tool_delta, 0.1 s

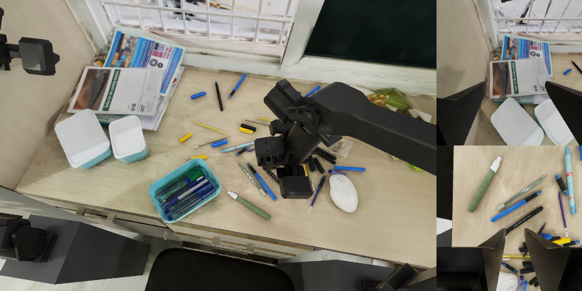R 151 514 212, -10 99 -4, -3 4 100, 27. L -393 325 397, 8 67 74, 99 2 -13, 86. Camera 600, 0 88 48, 100 0 0

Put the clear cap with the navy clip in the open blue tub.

R434514495497494517499 L500500500500500500500
